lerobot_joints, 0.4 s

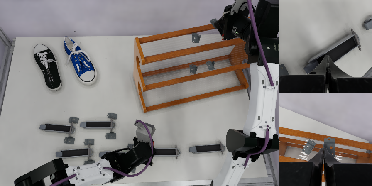R joints -7 119 147 -54 -26 -14, 535 -300 383, 85 35 -40, 38 -92 2, 2. L joints -66 105 48 20 -13 -40, 198 -101 34, 52 -62 -58, -46 -78 42, 0. Camera 7 2 1003, 41 -5 -91, -4 -100 4
{"right_j1.pos": -7.0, "right_j2.pos": 118.7, "right_j3.pos": 146.8, "right_j4.pos": -53.7, "right_j5.pos": -26.4, "right_j6.pos": -13.6, "right_grip.pos": 2, "left_j1.pos": -66.4, "left_j2.pos": 104.9, "left_j3.pos": 48.1, "left_j4.pos": 19.6, "left_j5.pos": -13.2, "left_j6.pos": -40.2, "left_grip.pos": 0}

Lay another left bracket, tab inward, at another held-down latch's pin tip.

{"right_j1.pos": -7.2, "right_j2.pos": 119.0, "right_j3.pos": 145.7, "right_j4.pos": -53.8, "right_j5.pos": -26.6, "right_j6.pos": -13.4, "right_grip.pos": 0, "left_j1.pos": -66.5, "left_j2.pos": 105.4, "left_j3.pos": 48.0, "left_j4.pos": 18.6, "left_j5.pos": -13.4, "left_j6.pos": -40.2, "left_grip.pos": 0}
